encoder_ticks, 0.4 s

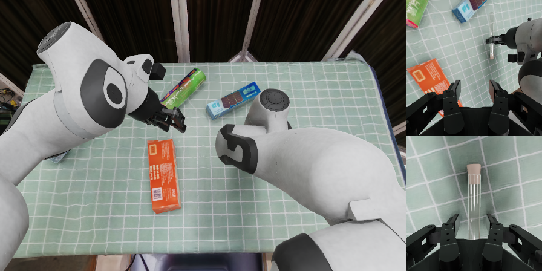R joints 26 26 -15 -131 14 155 146, 523 -169 18, 1 -1 -100, 21 98 -1, 43. L joints 15 -4 -23 -131 -36 122 -19, 483 75 255, -6 -47 -88, -23 -85 47, 46. Camera 233 2 844, 36 -1 -93, 2 -100 2
2347,2338,1875,558,2207,3815,3712,43,2214,1998,1781,562,1638,3437,1830,46

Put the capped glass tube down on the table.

2393,2241,1820,547,2157,3731,3748,44,2214,1998,1781,562,1638,3437,1830,46
